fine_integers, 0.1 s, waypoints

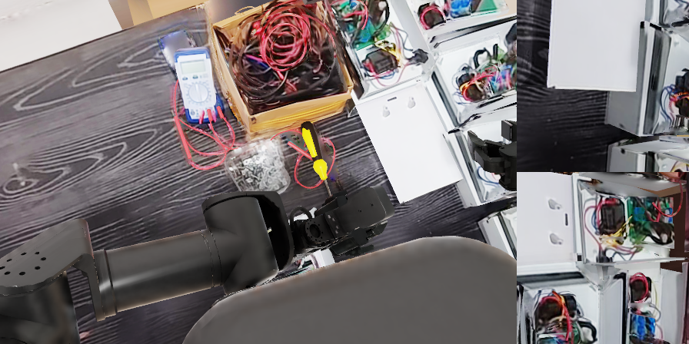R 297 -369 221, 66 3 -75, 4 -100 0, 49. L 236 -195 85, 10 -75 -65, -99 -15 2, 31. Camera 158 30 939, 23 -6 -97, -25 -97 0
29690,-36857,22057,-29259,-609,-11071,4913,23649,-19516,8543,18588,-15764,8351,3104

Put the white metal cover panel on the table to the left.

29664,-36856,21978,-29302,-616,-10953,5044,23958,-20120,8469,18262,-15993,8471,3254
